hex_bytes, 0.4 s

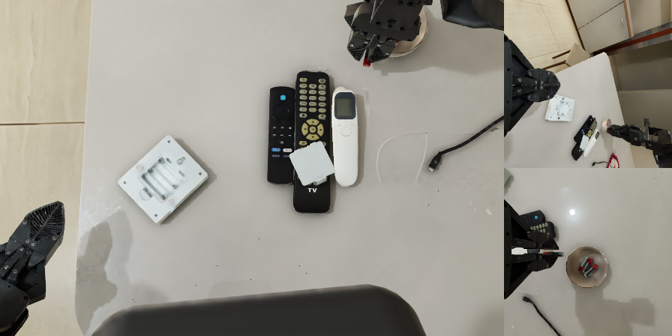R 183 793 308, 0 100 -1, 97 0 -23, 9. L -220 743 76, 36 47 80, 89 9 -45, 0. Camera 869, 2 98 18, 100 -2 0

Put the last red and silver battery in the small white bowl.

9DC8D083B7FF800803FFF800800800800800800FFF
